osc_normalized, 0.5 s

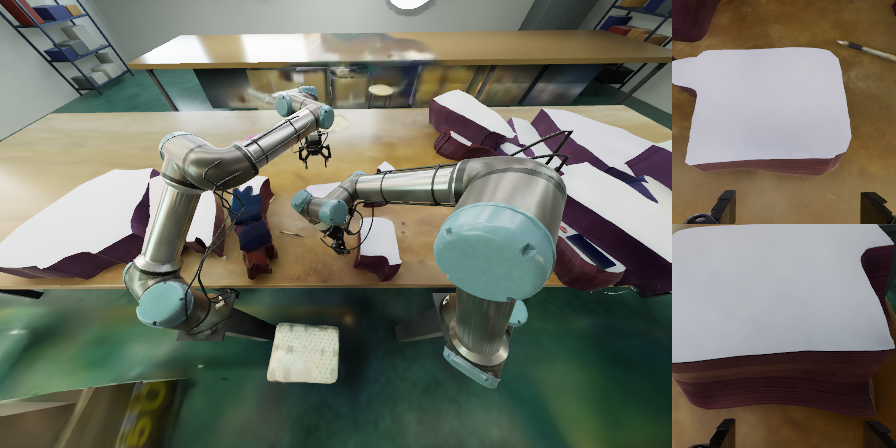R 273 -69 66, -7 -55 -83, -99 14 0, 88. L 634 84 176, -37 -4 -93, -12 99 0, 88. Camera -118 -18 777, 57 1 -82, 0 -100 -1

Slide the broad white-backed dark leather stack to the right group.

[-0.006, -0.052, -0.167, 0.000, 0.000, 0.000, -1.00, 0.000, 0.000, 0.000, 0.000, 0.000, 0.000, -1.00]
